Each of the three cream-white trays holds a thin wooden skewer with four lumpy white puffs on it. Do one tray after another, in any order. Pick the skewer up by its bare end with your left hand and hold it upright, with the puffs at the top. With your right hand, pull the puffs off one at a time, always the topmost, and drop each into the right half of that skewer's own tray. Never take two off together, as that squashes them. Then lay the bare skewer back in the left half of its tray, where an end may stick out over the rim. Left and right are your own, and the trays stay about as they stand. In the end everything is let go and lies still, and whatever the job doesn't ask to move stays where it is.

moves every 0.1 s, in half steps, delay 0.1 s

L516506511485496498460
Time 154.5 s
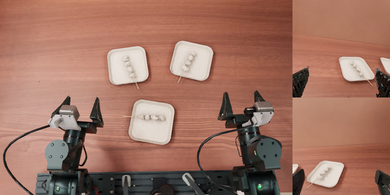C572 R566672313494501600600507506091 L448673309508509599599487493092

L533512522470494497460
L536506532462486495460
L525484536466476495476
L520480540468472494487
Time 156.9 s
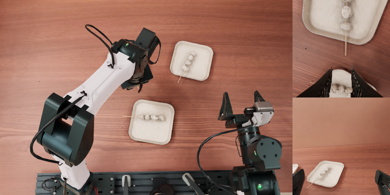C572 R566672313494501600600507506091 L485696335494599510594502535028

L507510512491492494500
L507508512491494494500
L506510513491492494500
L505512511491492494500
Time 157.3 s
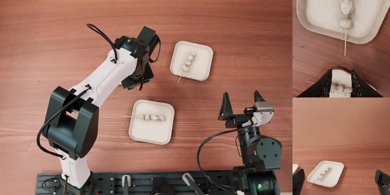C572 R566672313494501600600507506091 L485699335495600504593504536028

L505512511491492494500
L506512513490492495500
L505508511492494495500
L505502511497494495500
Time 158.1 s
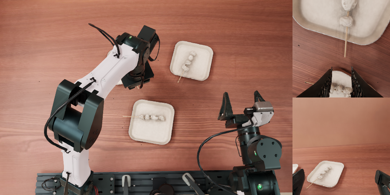C572 R566672313494501600600507506091 L486703335496600497592505538028

L501496509
L502496511502496496500
L502496511
L502496511
L501496509
L501496509
L501496509
L501496509
L501496509
L501496509
L501496509
L501498506
L503498505
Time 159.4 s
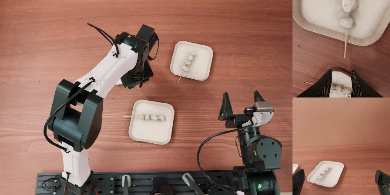C572 R566672313494501600600507506091 L485702336497600497592504539028

L502498503
L500500504
L501500506
L502500503
L502500503
L502500503
L502500503
L503520508500500500500
L504538510500502500500
L503546508498504501500
L496546498497506502500
L492544491495506503500
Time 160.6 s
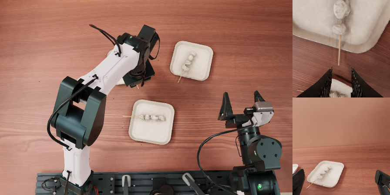C572 R566672313494501600600507506091 L487706339498600499592502539028

L490542487493506504500
L492538486492506503500
L492530486495506503500
L492528486495506503500
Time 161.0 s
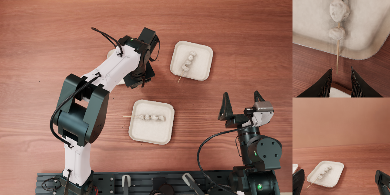C572 R566672313494501600600507506091 L487710339498600499592502539028

L492530486495504503500
L492532486495504503500
L491534485493504504500
L491528485493504504500
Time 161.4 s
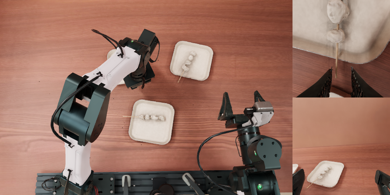C572 R566672313494501600600507506091 L487712339498600499592502539028

L492522486495504503500
L492518486495504503500
L492516486495504503500
L492516486495504503500
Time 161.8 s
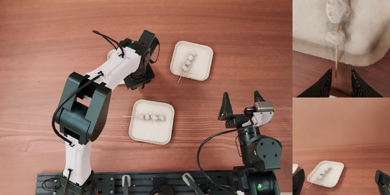C572 R566672314494501600600507506091 L487714339498600499592502539028

L492516486495504503500
L492516486495504503500
L493514488497504502500
L496508493
L498504497
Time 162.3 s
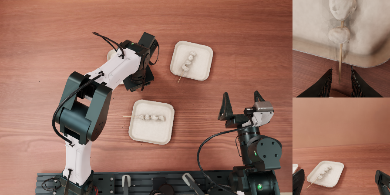C572 R566672314494501600600507506091 L486715338497600497593504538028

hold
hold
L499500498500502500472
L499500498500502500472
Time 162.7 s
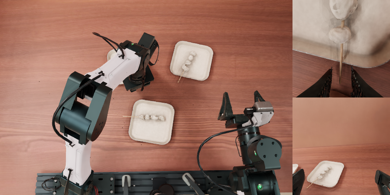C572 R566672314494501600600507506091 L486716337497600497593504537008

L499500498500502500492
hold
hold
hold
R475498513499492498460 L498478501514508496500
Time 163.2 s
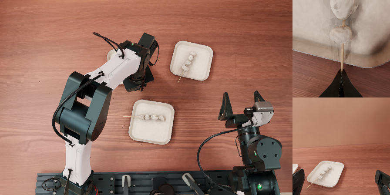C572 R566672313494501600600507506091 L486716337497600497593504537001

R449498524499486498460 L499458503528516492500
R431506533493482497475 L494444509537524491500
R433510537491484494492 L492432517543526490500
R438506536493486493500 L486434530548528489500
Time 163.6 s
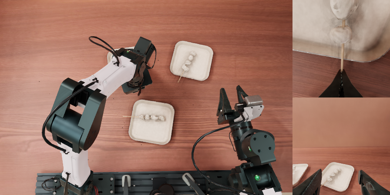C572 R557671317483501599598507517047 L486713337503600509595495530001

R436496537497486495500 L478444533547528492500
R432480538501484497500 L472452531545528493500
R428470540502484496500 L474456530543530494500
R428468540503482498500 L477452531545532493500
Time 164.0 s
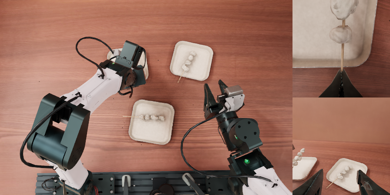C572 R544675324472508596596504528045 L482707343513592536597481513001

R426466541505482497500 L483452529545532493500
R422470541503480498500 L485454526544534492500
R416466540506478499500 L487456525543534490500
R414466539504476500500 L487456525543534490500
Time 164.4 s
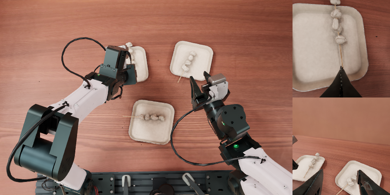C572 R535675330465511593594502535045 L478704348522581554597476497000

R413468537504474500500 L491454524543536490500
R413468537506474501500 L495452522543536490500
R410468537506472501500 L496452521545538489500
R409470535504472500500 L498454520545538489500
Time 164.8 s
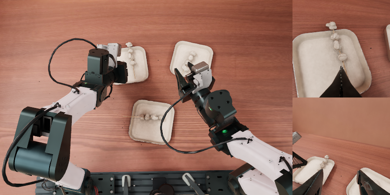C572 R523674336455513588589501545045 L474699354534565568594473478000

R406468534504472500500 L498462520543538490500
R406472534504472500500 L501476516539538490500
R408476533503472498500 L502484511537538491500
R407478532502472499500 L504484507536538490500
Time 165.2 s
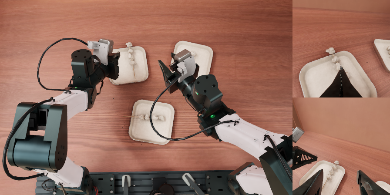C572 R511673343445514582583500556045 L470693359548543577588477458000

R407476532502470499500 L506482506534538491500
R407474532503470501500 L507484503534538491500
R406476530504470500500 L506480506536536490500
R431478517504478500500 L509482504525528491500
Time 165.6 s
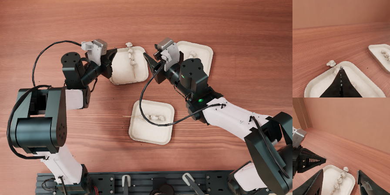C572 R497672350434517573574500567045 L467691362562521576579486440000

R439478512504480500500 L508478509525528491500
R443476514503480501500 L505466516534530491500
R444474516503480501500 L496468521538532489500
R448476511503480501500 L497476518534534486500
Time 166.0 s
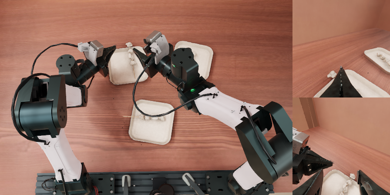C572 R491672353429518569570500572045 L466689363570506571572495431000

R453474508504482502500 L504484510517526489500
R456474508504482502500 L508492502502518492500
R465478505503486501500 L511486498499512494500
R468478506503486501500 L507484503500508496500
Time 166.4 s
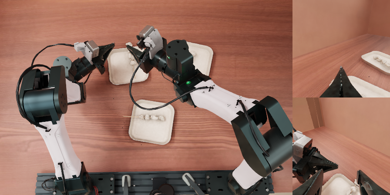C572 R486670355425519563564500577045 L466688364577496564564501423000

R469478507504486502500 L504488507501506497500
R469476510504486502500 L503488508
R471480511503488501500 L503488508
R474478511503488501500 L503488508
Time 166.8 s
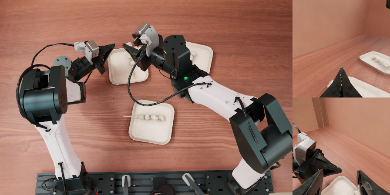C572 R483670355422520559560500580045 L466688364578496563563500422000

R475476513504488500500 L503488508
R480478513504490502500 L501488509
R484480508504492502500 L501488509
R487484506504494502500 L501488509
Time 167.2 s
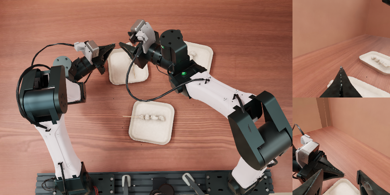C572 R480668356419521555556500583045 L466688364578496563563500422000

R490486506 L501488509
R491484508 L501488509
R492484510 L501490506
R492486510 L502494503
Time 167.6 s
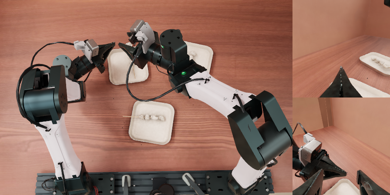C572 R480668356418521554555500583045 L466687365578495562562500422000

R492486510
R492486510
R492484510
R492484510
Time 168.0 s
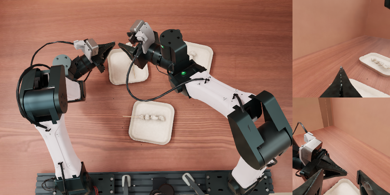C572 R480668356418521554555500584045 L466687365578495562562500422000

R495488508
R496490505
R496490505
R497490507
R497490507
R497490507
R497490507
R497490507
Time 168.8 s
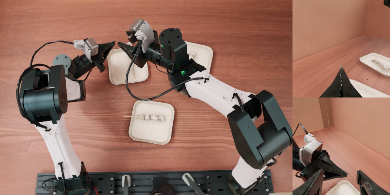C572 R479667356418520553554500584045 L466686365578494562562500422000

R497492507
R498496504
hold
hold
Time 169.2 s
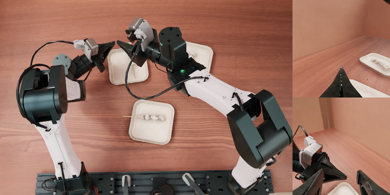C572 R479667357418519553554499584045 L466686365578494562562500422000

hold
R524506516498502497500 L505500497486492504540
R548510532496502493500 L510500494473484510540
R565512544495500491500 L512482488477478516540
R568510545496498490500 L512462493489474523540
R561510538497496492500 L509472495486472527531
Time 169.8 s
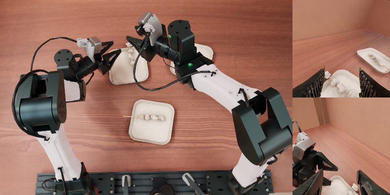C572 R487669363420525555556500583045 L468689364575511565566483427059

R557510535497494492500 L506484494482470528512
R548510529497494492500 L504484495482470528500
R542508526499494494500 L502486496480470529500
R529504517500494496500 L501486497479470527500
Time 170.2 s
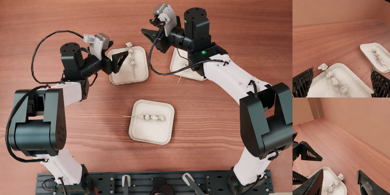C572 R498671370421530554557501582045 L471689362565532568575477439080

R522504512500494496500 L499478503481470526500
R520504509500496496500 L499468510484470527500
R518504510 L497464511482468525500
R522504512501496497500 L497466511481468523500
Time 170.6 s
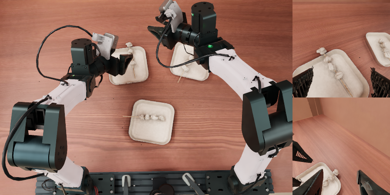C572 R503672373422533553556500583045 L475691359551557565585476454080

R522506512498496497500 L496466509479466523500
R522506512 L498468508478466521500
R520502513499498498500 L498466508479466520500
R511502507 L498466508479468520500
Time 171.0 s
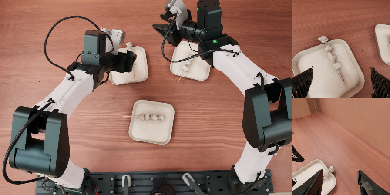C572 R507673375422535552555500583045 L477690358537573557592479468080

R506502501 L498474508478468521500
L500486507475468520500
L500498504471468522500
L502500503470468521500
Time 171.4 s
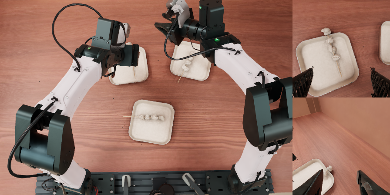C572 R508673376422535552555500584045 L479687357523586546597484483080

L503496505473468521500
L503494505475468520500
L503496505475470520500
L501496509485476514500
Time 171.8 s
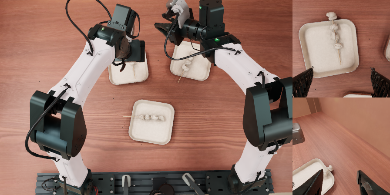C572 R508673375421535551555500584045 L481687355508595529600492498080

L503498508485476514500
L503498501478476518500
L505500504485480514500
L502506511496488509500
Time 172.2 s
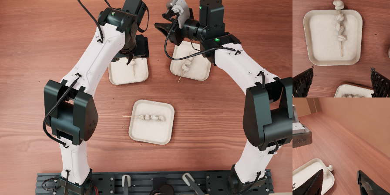C572 R508673375421535551555500584045 L482686355499599515600500510080

L495502508501492506500
L493500504501496506500
L493502504501498506500
L492504503500498507500
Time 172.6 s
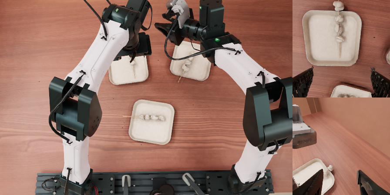C572 R508673375421535551555500584045 L483686356498599515599500513080

L492504503500498507500
L493504504501498506500
L493504504503500508500
L494506501500500507500
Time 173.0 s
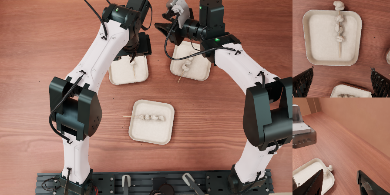C572 R508673375421535551555500584045 L483686356498599514599500514080

L493506500500500507500
L494504501500500507500
L494504501500500507500
L494504501501500506500
L494506501501500506500
L493506500500500507500
L492506498500500507500
L493506500500500507500
L492506498500500507500
L493506500500500507500
L492506498500500507500
L493506500500500507500
L492506498500500507500
L493506500500500507500
L492506498500500507500
L493506500500500507500
L494534494491498505460
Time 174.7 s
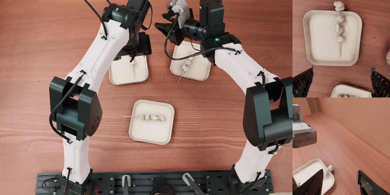C572 R508673375421535551555500584045 L483686356498599514599500514080

L495560491484496505460
L497584488476494503465
L498596485472492501483
L501594486477494500492
